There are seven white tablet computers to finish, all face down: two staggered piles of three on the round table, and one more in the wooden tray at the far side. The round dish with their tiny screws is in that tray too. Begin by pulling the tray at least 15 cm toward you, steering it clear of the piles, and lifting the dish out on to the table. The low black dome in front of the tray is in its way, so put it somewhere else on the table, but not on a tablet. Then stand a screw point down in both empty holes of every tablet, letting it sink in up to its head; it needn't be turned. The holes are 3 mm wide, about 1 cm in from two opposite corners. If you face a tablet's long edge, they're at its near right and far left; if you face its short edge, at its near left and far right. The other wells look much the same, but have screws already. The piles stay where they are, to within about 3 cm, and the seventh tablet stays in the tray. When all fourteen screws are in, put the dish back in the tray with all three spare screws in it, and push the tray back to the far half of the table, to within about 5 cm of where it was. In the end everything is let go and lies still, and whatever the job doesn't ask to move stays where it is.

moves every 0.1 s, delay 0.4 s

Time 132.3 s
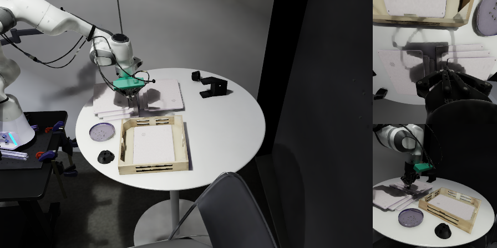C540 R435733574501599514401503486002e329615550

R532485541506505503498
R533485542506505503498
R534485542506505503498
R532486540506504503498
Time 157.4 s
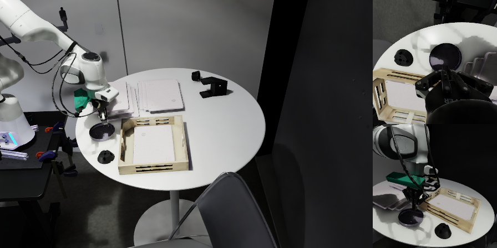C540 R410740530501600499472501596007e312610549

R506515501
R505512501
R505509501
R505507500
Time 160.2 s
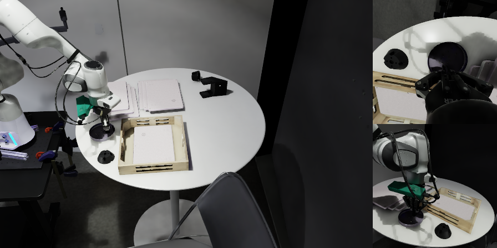C540 R410748531500600500471500596007e318611545

R499502501
hold
R499502500
R499501500
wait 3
R499501500500500500494
R499501500500500500494
R499501500500500500495
hold
hold
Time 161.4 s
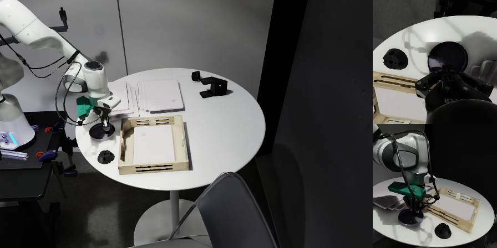C540 R411749531501600500471500596006e318611545

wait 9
R499500501
R499499501
R499493500
R499487500
R499474500500502498498
R499462500500503497498
R500451503501504496498
R498445506501504496498
R503450517502505494498
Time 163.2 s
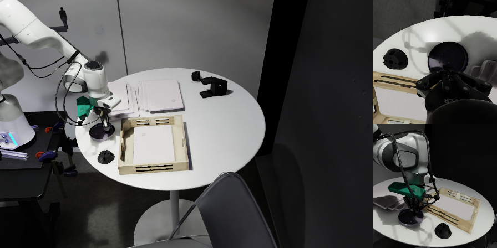C540 R411749530501600500471500596002e317611545

R509458527502506492498
R515472539503507491498
R518484545503509490498
R518491542502509491498
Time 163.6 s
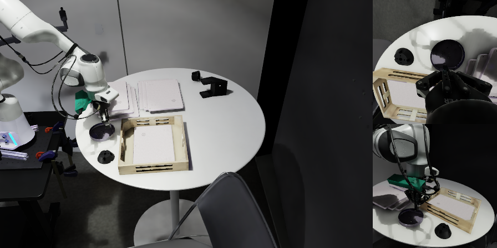C540 R413739530506600500477502597002e312610549

R520495541502509490498
R523495541502510490498
R522496537502509491498
R524497539501509491498
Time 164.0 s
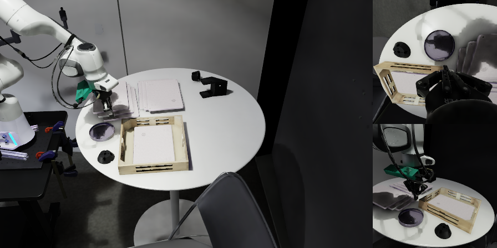C540 R418731539515599500484502599002e307609554

R526498539500509490498
R525499536500508491498
R526500538501509491498
R528499538501510491498
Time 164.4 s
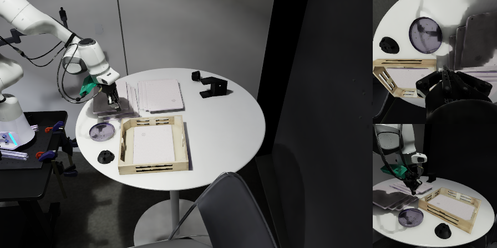C540 R424730550525597499494503600002e308609556

R528498534501509492498
R531497535501509491498
R534497535500510491498
R533497532500509491498
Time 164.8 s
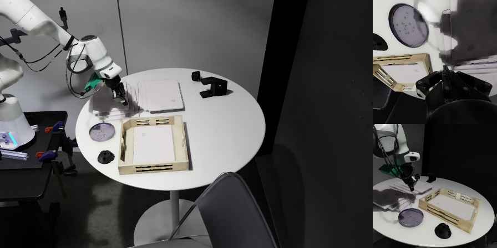C540 R431731561535594495502504600002e311610555

R535497536500510491498
R536497536499511491498
R535496531498511492498
R537495532497511492498
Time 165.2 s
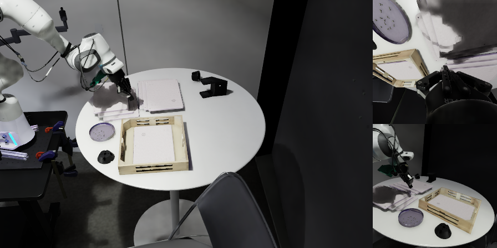C540 R437731572544590491511505599002e317611553

R538495533496511491498
R537495529495511491498
R538495532495511491498
R539495533495512490498
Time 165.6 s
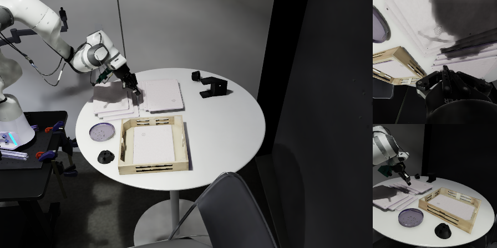C540 R443731583551585488519502598002e324614551

R537494530495511491498
R538495532495511490498
R539495534494511490498
R537495531495511491498
